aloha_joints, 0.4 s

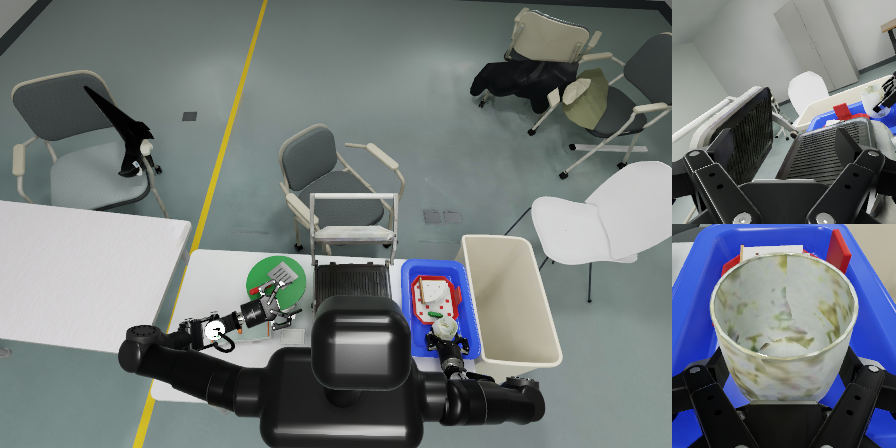R joints 7 -41 14 79 70 37 30, 315 -372 82, 86 -3 -51, -3 -100 0, 83. L joints -41 63 -1 -102 -21 -49 -12, 303 149 335, 47 -89 0, -77 -41 -50, 87. Camera -135 25 1423, 55 2 -84, 7 -100 2
[-0.724, 1.096, -0.022, -1.772, -0.359, -0.848, -0.215, 1.00, 0.121, -0.718, 0.238, 1.373, 1.219, 0.654, 0.525, 0.95]

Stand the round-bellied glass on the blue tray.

[-0.720, 1.096, -0.027, -1.772, -0.361, -0.847, -0.212, 1.00, 0.081, -0.639, 0.303, 1.265, 1.204, 0.641, 0.456, 0.48]
